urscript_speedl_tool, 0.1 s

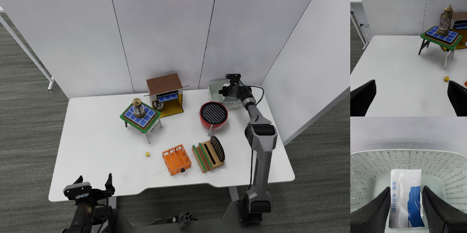R 302 937 730, -6 75 65, 100 -1 10, 42. L -291 780 195, -7 46 88, 100 -1 8, 100. Camera 1035, 0 86 51, 100 0 0

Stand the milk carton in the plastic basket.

speedl(in_tool([-0.002, 0.003, -0.001, -0.03, 0.03, -0.02]), a=5) # right
rq_move(116) # right
speedl(in_tool([0.000, 0.000, 0.000, 0.00, 0.00, 0.00]), a=5) # left
rq_move(0) # left
